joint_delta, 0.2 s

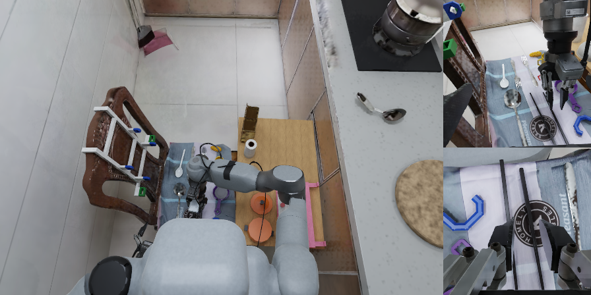R joints 0 81 -70 75 -6 15 -73, 275 92 115, -36 10 -93, 14 99 5, 27. L joints 152 -41 -22 -136 -5 -28 -34, 180 195 330, 91 -19 -38, -20 -98 1, 100. Camera 28 -34 1420, 41 2 -91, 5 -100 1

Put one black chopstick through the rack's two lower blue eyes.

R507520467501479481502499
